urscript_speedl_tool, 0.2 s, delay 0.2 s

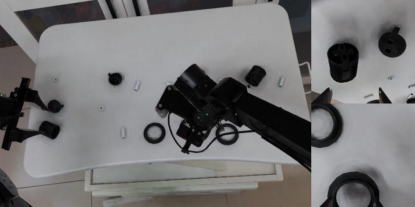R -22 814 301, -30 95 12, 48 3 88, 42. L -389 780 322, 38 92 10, 28 -22 94, 53. Camera 849, -12 90 41, 99 13 0

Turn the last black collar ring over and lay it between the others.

speedl(in_tool([0.007, -0.004, 0.026, -0.05, -0.05, -0.03]), a=5) # right
rq_move(255) # right
speedl(in_tool([0.036, -0.005, -0.002, 0.34, 0.00, 0.04]), a=5) # left
rq_move(103) # left
